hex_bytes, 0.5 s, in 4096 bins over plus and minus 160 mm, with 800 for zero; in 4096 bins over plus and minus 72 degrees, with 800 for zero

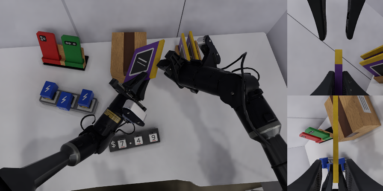R 60 537 295, -59 62 52, 54 78 -31, 28. L 2 577 286, 60 -12 79, 55 78 -29, 8. Camera 799, 0 93 37, 100 0 0

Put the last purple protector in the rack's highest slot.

8107F785C800800800B3B8028018008017FE7FBFFF
